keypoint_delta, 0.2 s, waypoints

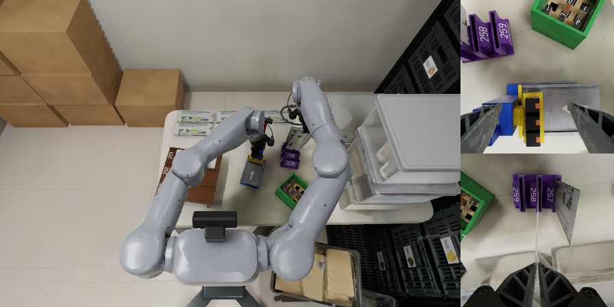R 349 933 631, 28 96 -1, 16 -4 99, 1. L 148 1032 559, 28 96 -7, -31 2 -95, 67. Camera 1212, 0 88 48, 100 -1 0

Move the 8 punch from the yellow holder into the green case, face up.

R500512500500500506499500497 L500500500498500496501499505
